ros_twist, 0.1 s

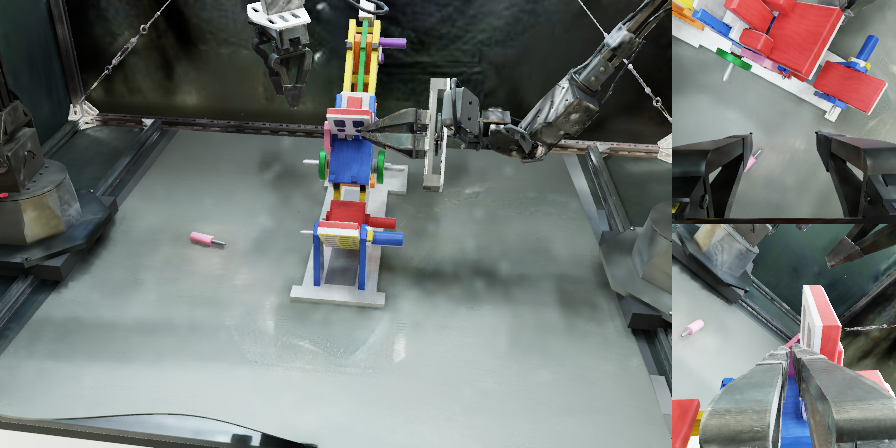R 62 -27 192, -1 100 0, 71 0 71, 0. L 54 81 246, -1 -17 -98, -88 -47 9, 49. Camera -745 -87 587, 82 11 -56, 13 -99 0

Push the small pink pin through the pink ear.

right_twist: {linear: {x: -0.011, y: -0.003, z: 0.012}, angular: {x: 0.06, y: -0.01, z: 0.04}}
right_gripper: {position: 0.000}
left_twist: {linear: {x: -0.002, y: 0.138, z: -0.111}, angular: {x: -0.36, y: 0.00, z: -0.81}}
left_gripper: {position: 0.048}
